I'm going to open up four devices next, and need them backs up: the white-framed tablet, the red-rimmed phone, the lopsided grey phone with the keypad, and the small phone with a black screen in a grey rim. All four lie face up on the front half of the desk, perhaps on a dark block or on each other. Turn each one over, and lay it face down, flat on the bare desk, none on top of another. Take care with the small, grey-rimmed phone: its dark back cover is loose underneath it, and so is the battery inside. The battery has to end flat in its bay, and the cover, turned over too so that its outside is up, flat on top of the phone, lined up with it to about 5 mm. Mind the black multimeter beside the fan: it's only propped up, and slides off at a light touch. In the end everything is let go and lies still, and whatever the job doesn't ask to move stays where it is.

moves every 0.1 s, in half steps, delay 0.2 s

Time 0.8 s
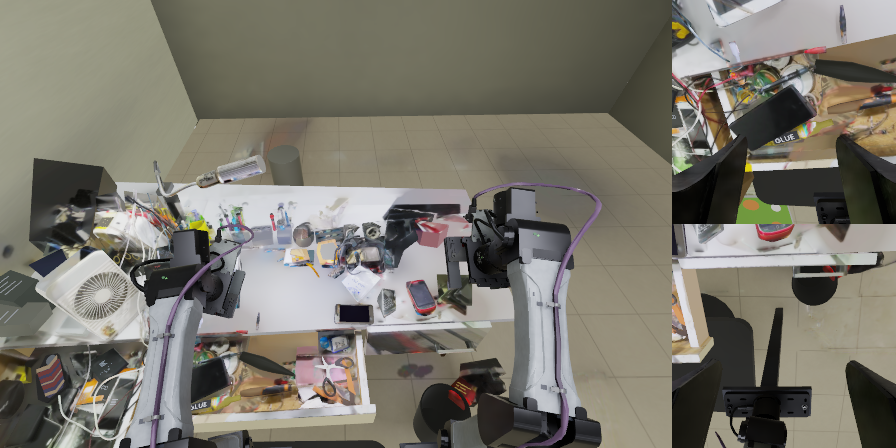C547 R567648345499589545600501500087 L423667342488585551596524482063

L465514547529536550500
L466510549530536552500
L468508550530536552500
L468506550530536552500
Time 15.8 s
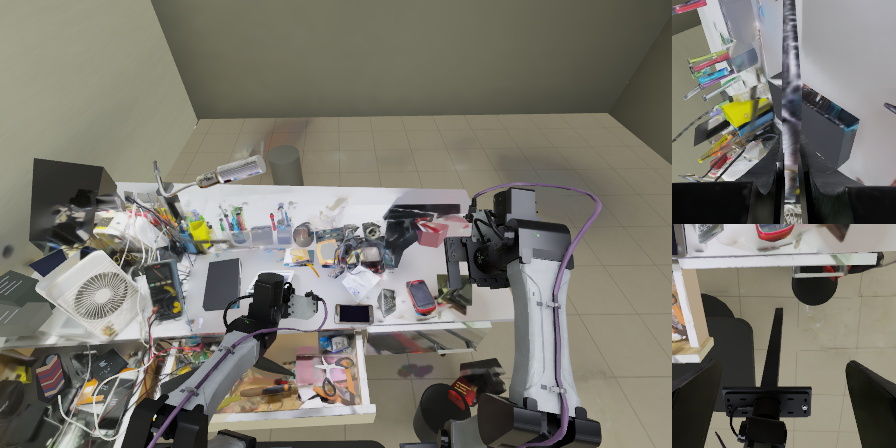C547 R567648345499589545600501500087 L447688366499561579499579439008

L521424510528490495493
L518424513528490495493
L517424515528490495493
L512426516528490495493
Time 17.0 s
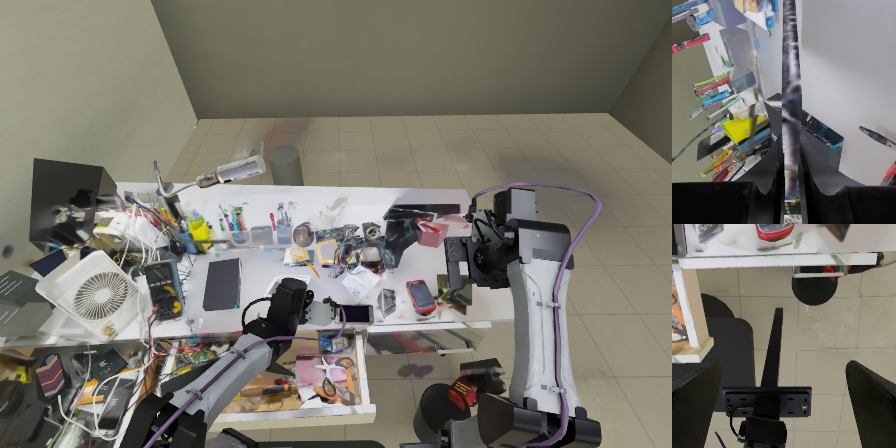C547 R567648345499589545600501500087 L458688363503562579502578438008

L497444520522414379493
L495448518520408367493
L501452518520406359493
L509452519520406356493
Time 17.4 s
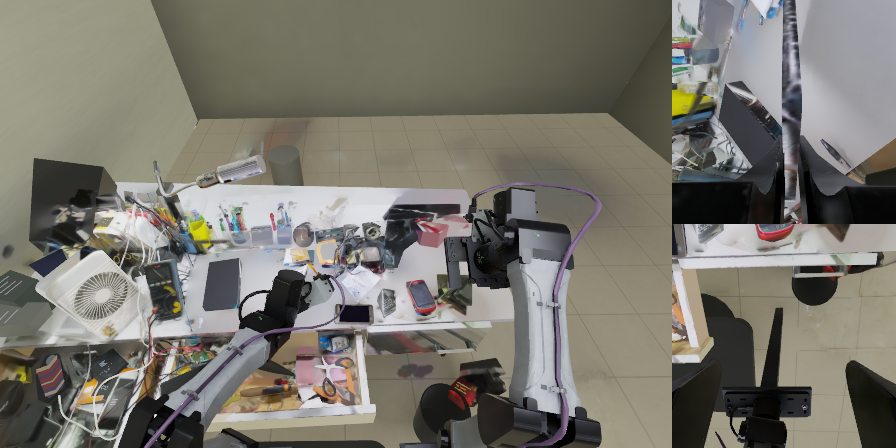C547 R567648345499589545600501500087 L457686363501559580553568449008

L515450519522406355493
L518444522523408353493
L519444520523408351493
L524446516524410349493
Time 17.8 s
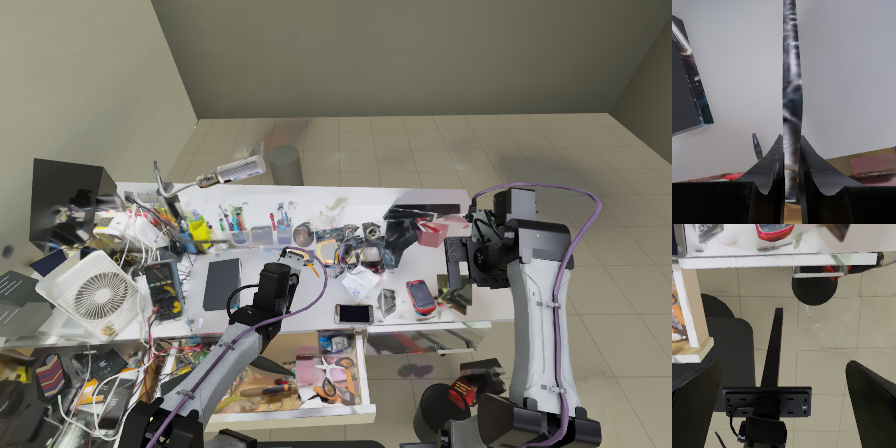C547 R567648345499589545600501500087 L455687362496560580597520489008

L525446515524412349493
L521446513523410351493
L517442517524414358493
L515438522528416365493
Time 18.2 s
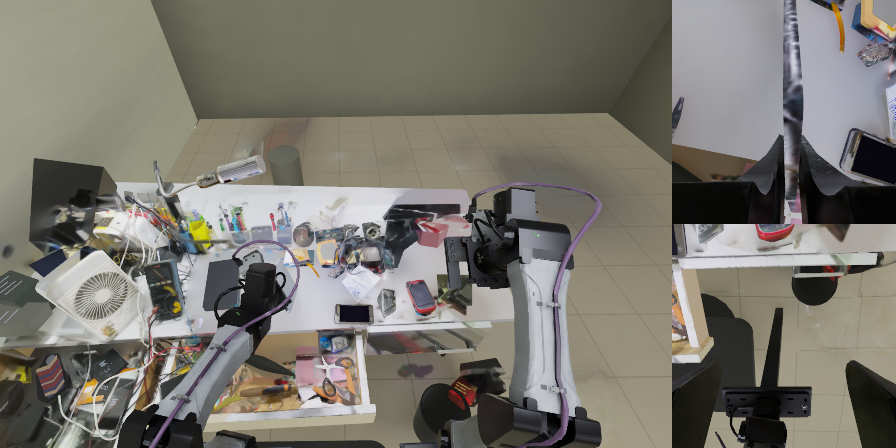C547 R567648345499589545600501500087 L456688362496561579584459536008

L514432526531426382493
L512422530533434396493
L508416534536454427493
L505414534536470454493
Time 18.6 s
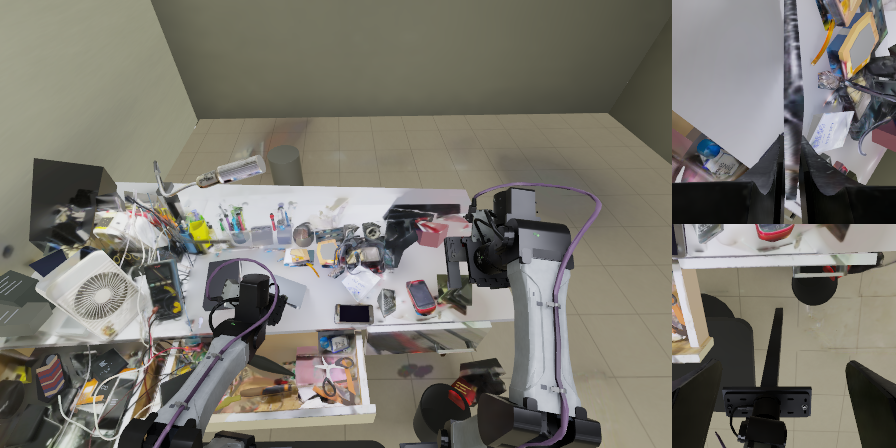C547 R567648345499589545600501500087 L458691360497566575529428564008

L504418533536482471493
L502422528534490481493
L501424527534492487493
L502426526534494489493
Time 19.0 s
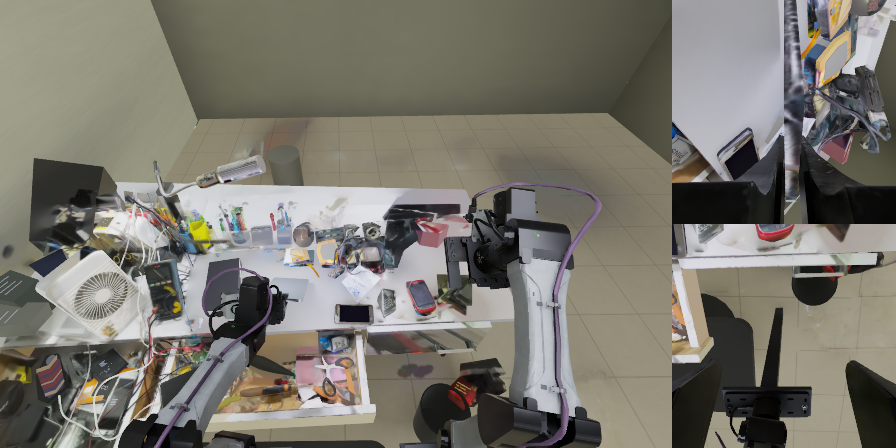C547 R567648345499589545600501500087 L458690361498565576505424565008

L502432526531496492493
L501446524526498495493
L502464520518500496493
L503478514511500497493
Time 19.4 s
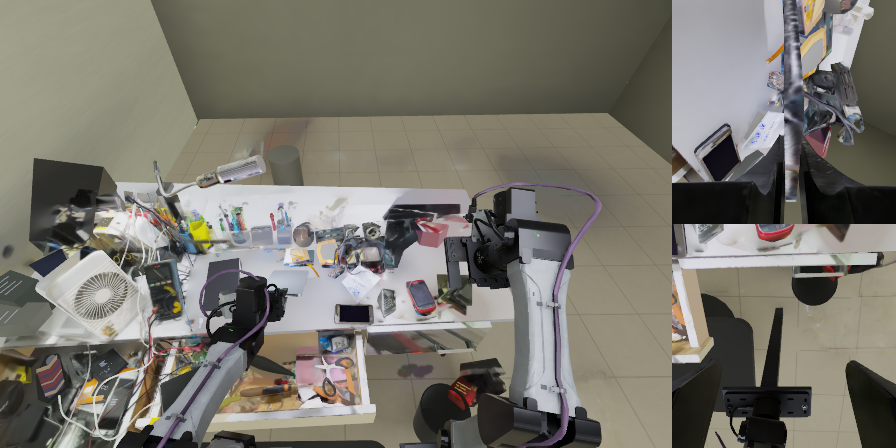C547 R567648345499589545600501500087 L459684363499559581500419559008

L500486508507500499493
L500492506
L500496503
hold
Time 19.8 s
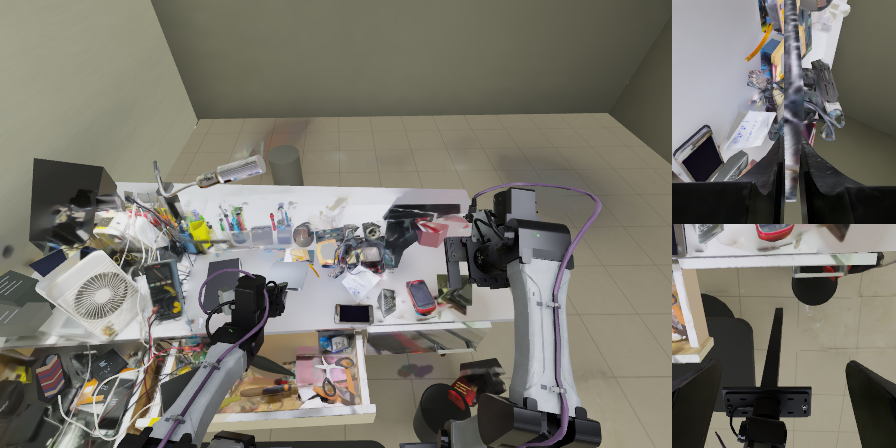C547 R567648345499589545600501500087 L459681365499554584498416554008

hold
hold
L506526503499496501493
L514550506499494501493
L521576510499490501493
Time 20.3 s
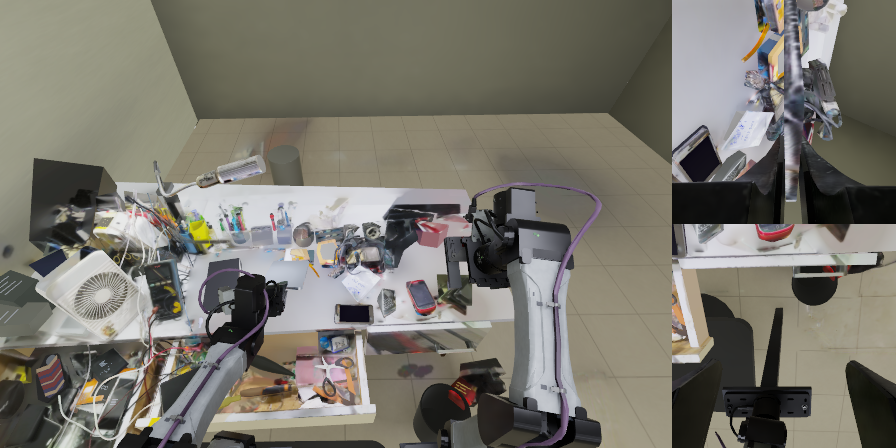C547 R567648345499589545600501500087 L459681365499553585498415553008

L521596513497488503493
L512572513500488503493
L501550513503486503493
L497530517508486503493
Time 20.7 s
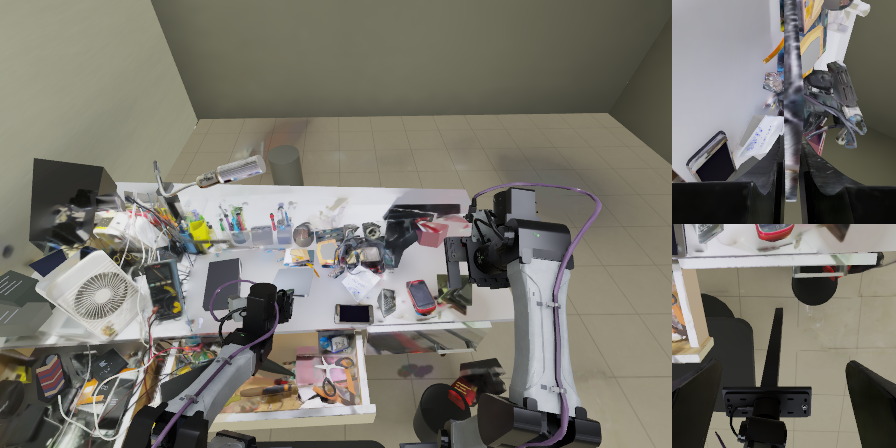C547 R567648345499589545600501500087 L462692365498556583498417556008

L497528517508490503493
L496538510503492503493
L496530504500494503493
L496520504500494503493
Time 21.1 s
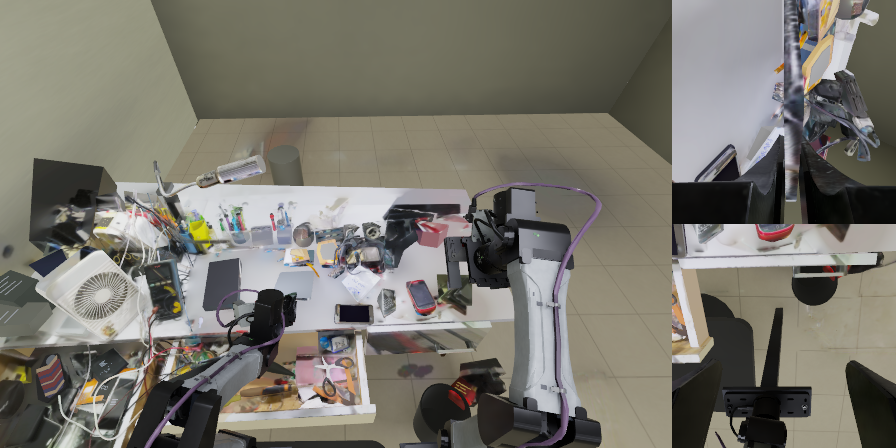C547 R567648345499589545600501500087 L463698366496554584496416554008

L496522496497494506514
L496528490494494506513
L496546482490496507523
L495566472484496507512
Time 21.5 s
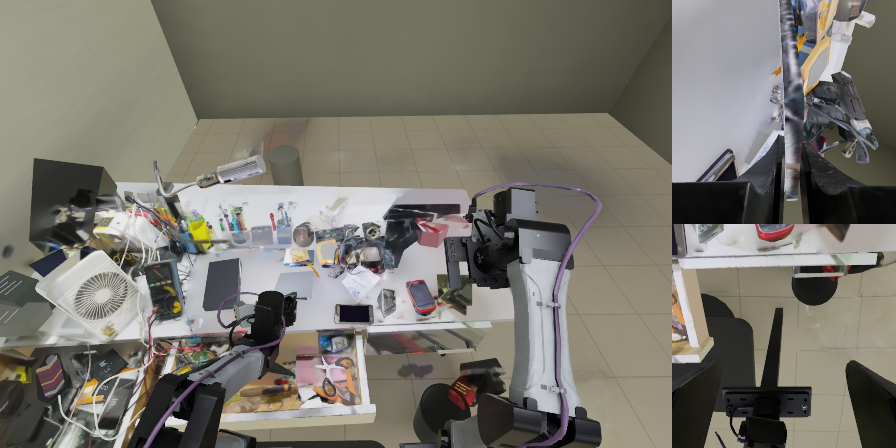C547 R567648345499589545600501500087 L463697368496551586494414551014

L495582466481496507515
L496588467479496507508
L496590470479496507509
L495586472479496507505
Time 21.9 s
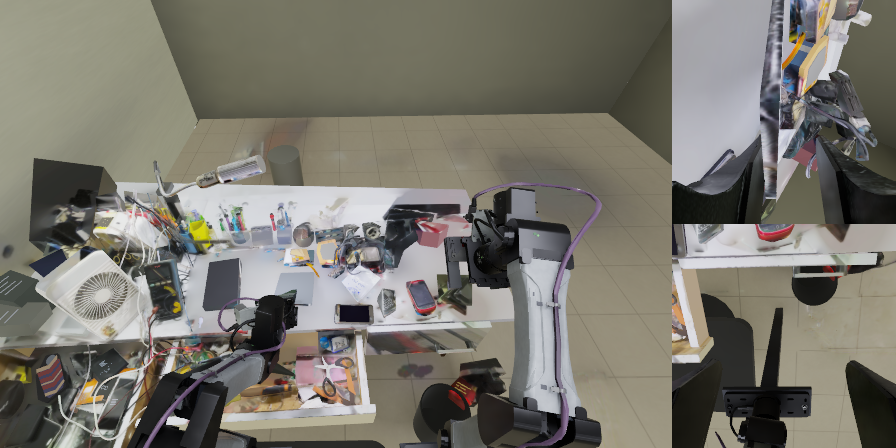C547 R567648345499589545600501500087 L463700366496550587494413550037

L492584472480496508500
L494580473480496508500
L494574473481496507500
L493570476483496508500
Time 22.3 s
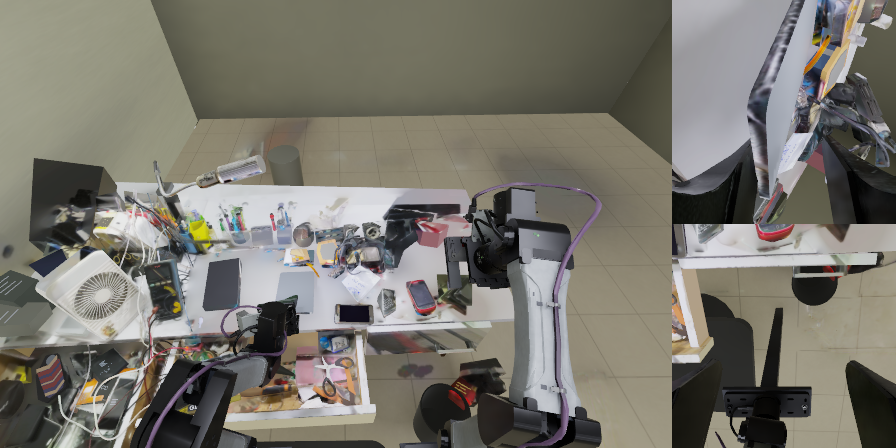C547 R567648345499589545600501500087 L464706365496552585493415552043

L492562474483496508500
L492556477483496508500
R495524518501498499494 L492550466481496509500
R491546537503496497494 L494552456481496509500
